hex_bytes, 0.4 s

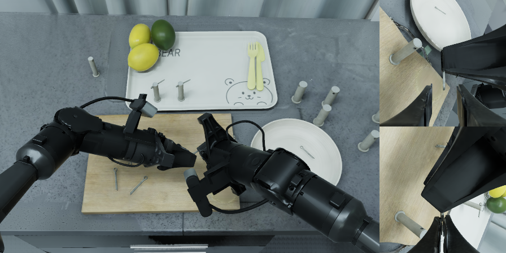R 25 581 295, -42 71 57, -43 -71 56, 2. L -8 588 280, 87 49 0, 40 -71 -58, 19. Camera 705, 0 86 51, 100 1 0

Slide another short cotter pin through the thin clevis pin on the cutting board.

7FD8027FD800800800FFF800800800800800800FFF
